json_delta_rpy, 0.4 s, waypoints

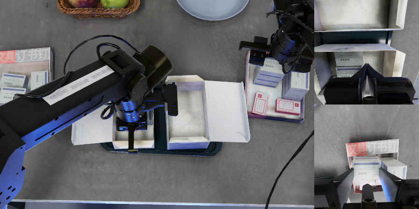R 412 -260 73, 12 -3 -99, -19 -98 1, 48. L 284 43 44, -2 -3 -100, -100 -3 2, 0. Camera 2 -6 858, 37 0 -93, 1 -100 0

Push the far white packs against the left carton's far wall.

{"right": {"position": {"x": 0.1, "y": 0.0, "z": -0.1}, "rotation": {"roll": 0.0, "pitch": 0.0, "yaw": -0.1}, "grip": 0.46}, "left": {"position": {"x": 29.0, "y": 0.3, "z": -5.0}, "rotation": {"roll": -0.1, "pitch": -0.9, "yaw": 0.3}}}
